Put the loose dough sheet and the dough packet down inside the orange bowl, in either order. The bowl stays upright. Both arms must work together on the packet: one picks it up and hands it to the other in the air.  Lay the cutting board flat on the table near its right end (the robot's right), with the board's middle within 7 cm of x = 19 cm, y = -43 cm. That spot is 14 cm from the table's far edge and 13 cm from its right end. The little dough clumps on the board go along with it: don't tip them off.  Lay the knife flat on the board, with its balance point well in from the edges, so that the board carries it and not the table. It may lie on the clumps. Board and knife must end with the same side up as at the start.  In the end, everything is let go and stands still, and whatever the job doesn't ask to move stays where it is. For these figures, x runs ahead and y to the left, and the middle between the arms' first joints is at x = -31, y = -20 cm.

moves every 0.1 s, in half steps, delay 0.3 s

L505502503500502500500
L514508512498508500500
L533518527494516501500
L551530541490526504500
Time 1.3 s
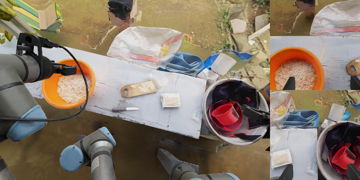C575 R613630267512587548597500477088 L433631310510588547597501477088

L575542553489534506500
L599556559487542506500
L627570561485548508500
L653584557483554511500
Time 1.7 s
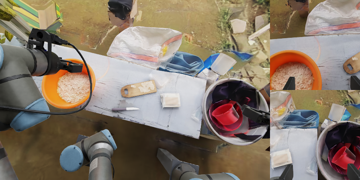C575 R613630267512587548597500477088 L440634315514590542594501466088

L679598546484558513500
L703612531484562515500
L724626509484562517500
L736636483487564518500
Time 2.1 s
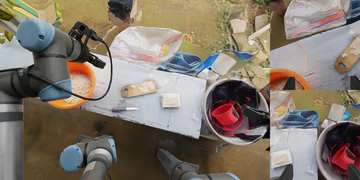C575 R613630267512587548597500477088 L463647326520594528580501440088

L739644452487562520500
L735648424491562520500
L721648400493560519500
L698644384495556519500
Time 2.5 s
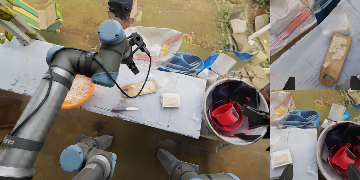C575 R613630267512587548597500477088 L503670326518598511551500414088

L673634375497550517500
L645620378499544516500
L610600391500536512500
L579576413500528510500
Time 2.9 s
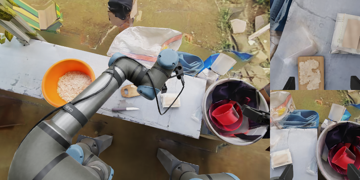C575 R613630267512587548597500477088 L542696308508600501516500401088

L546548444499516506500
L521520476500508502500
L505506495
hold
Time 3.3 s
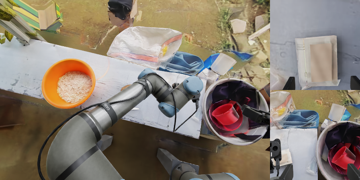C575 R613630267512587548597500477088 L561713290500600500495500400088

hold
hold
L499508504500498500469
L499516508500496500469
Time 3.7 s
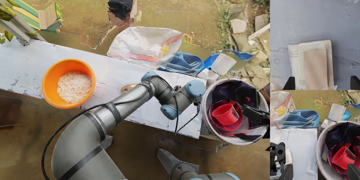C575 R613630267512587548597500477088 L563715288500600500493500400088

L498524512500494500470
L498526512500494500486
L498528511
L499528508
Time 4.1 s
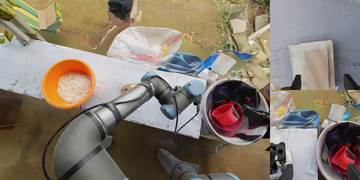C575 R613630267512587548597500477088 L563716288500600500494500400064

L499526504
L498524502
L498518500
L498516502
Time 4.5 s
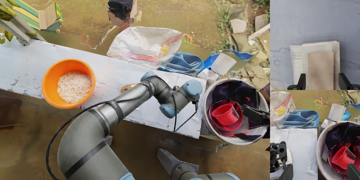C575 R613630267512587548597500477088 L563721290500600500496500400057

L500508502500500502476
L500506502500500502476
L500502500500498500477
L500502500500498500489
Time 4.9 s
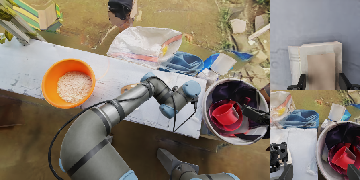C575 R613630267512587548597500477088 L563724290500600500496500400057

L500502500498500500460
L500502500498500500460
L498484500500500500460
L494466501500496500490
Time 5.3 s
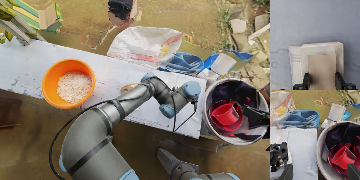C575 R613630267512587548597500477088 L563724290500600500497500400044

L463442508500482500490
L436432518500468500490
L409426525500458500490
L405426525500456500490
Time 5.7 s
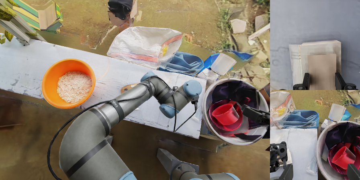C575 R613630267512587548597500477088 L562721290499600500498500400044

L401426526500454500490
L403426526500454498490
L403426526500454498490
L402426524500454498490
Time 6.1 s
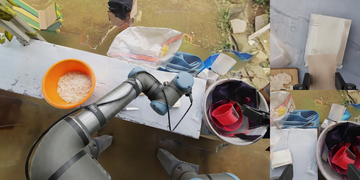C575 R613630267512587548597500477088 L547708294499600500522500403044

L402428524500454500490
L401428524500454500490
L402428524500454500490
L401426524500454500490
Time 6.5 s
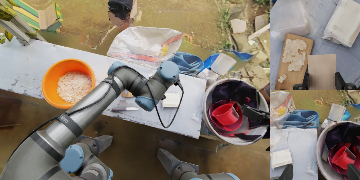C575 R613630267512587548597500477088 L529695299500600500549500413044

L402428524500454500490
L403426526500454500490
L403426526500454500490
L403424526500454500490
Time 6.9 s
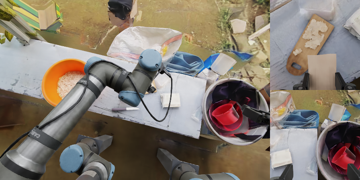C575 R613630267512587548597500477088 L511682303500600500572500430044

L403426526502454500490
L403426526502454500490
L403426526500454498490
L401424526500454498490
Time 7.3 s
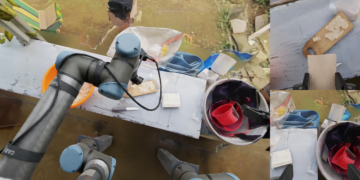C575 R613630267512587548597500477088 L494669307499600500588500453044

L403426526500454498490
L402426524500454500490
L416438521500460500490
L430446517500466500490
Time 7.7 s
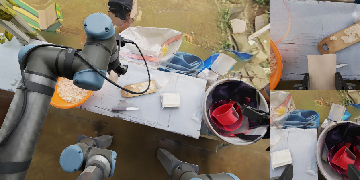C575 R613630267512587548597500477088 L476656312500600500598500480044

L463470510500482500490
L485486504500492500490
hold
hold
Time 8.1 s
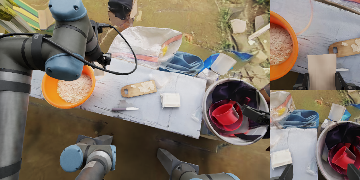C575 R613630267512587548597500477088 L462645315500600500600500504044

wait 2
L493512509500496500490
L470544531500484500490
L436590557500468500490
L401634576500454500490
L374668577500442500490
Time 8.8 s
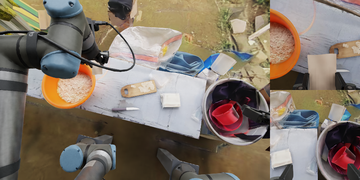C575 R613630267512587548597500477088 L460645317500600500600500507044

L354692564500434500490
L344702539500430498490
L346698512500432498490
L362680487500436498490
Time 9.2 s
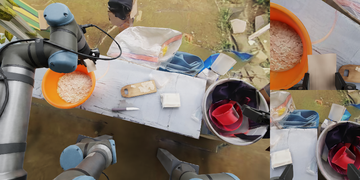C575 R613630267512587548597500477088 L442670329500600500594500535044

L386654471500444500490
L414616469500456500490
L446574476500472500490
L476532488500486500490
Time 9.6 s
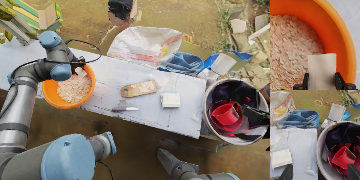C575 R613630267512587548597500477088 L416704331500600500571500570044

L493508497
hold
hold
hold
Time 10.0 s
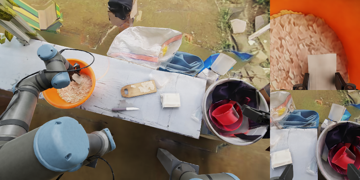C575 R613630267512587548597500477088 L407717327500600500559500581044

L500510500
L500520500
L500526500
L500524500
L500520500
L500516498
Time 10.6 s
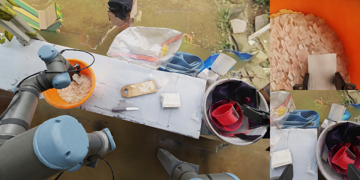C575 R613630267512587548597500477088 L407718327500600500558500581044

L500510498500500500524
L500504498500500500524
L500502500500500500524
L500502500500500500519
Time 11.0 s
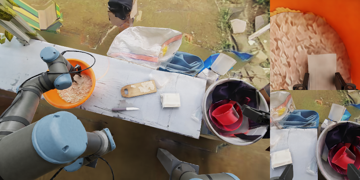C575 R613630267512587548597500477088 L407722327500600500558500581044

L500484500500500500505
L500468500
L496438503505502495500
L491424506513504490500
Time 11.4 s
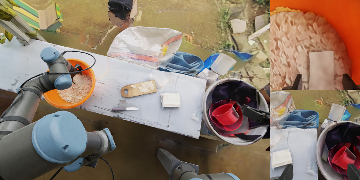C575 R613630267512587548597500477088 L407722327500600500558500581068

L483426509523506482500
L481442511529508479500
L480454511532510475500
L480454511532510475500
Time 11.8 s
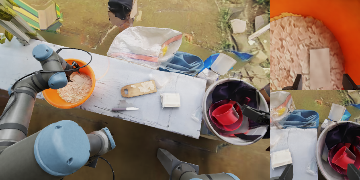C575 R613630267512587548597500477088 L406712328504600505560494580068

L479454509532508473500
L479454509530508475500
L480452511530510473500
L480452511530510473500
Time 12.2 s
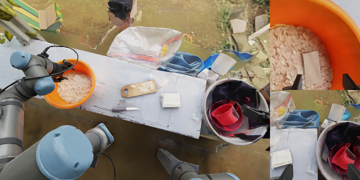C575 R613630267512587548597500477088 L402703330520595523561470573068

L478450512532510473500
L477452510530508473500
L481458509526508476500
L483466509521506478500
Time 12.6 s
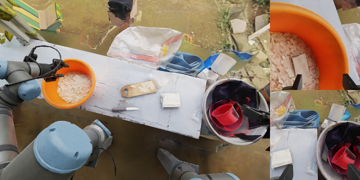C575 R613630267512587548597500477088 L399694332537585538558447562068

L491482506510504488500
L494492503
hold
hold
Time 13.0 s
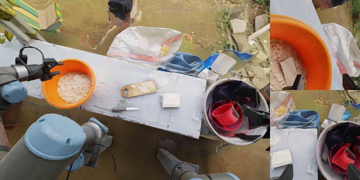C575 R613630267512587548597500477088 L396687333550572548551430550068

hold
R498502502
R493504509500502502500
R485508519499504504500
R474514528497508509500
R466520538496510511500
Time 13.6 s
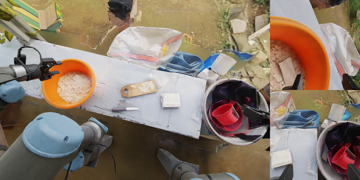C575 R612630267512587548597500477088 L395687334551571549551429549068

R455524546496512515500
R446530553496514515500
R434534559497518517500
R425540563495520517500
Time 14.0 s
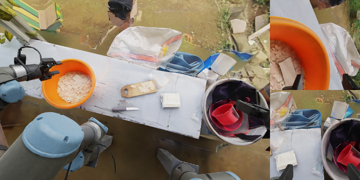C575 R608633272509588546596504472088 L395687334551571549551429549068

R417546564491522520500
R407552563489522520500
R399556563489524520500
R388560560489526518500
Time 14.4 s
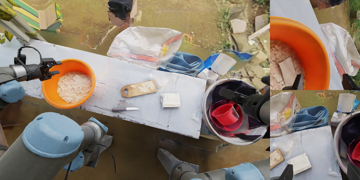C575 R596639282505590543591513461088 L395687334551571549551429549068

R381566555489528518500
R372570551487530518500
R367576543487532518500
R362580534484532517500
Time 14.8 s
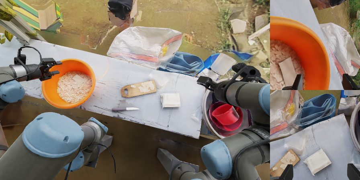C575 R578649293500593536582520447088 L395687334551571549551429549068

R358582525484532515500
R357588515482532513500
R355590507483534511500
R358590498483534509500
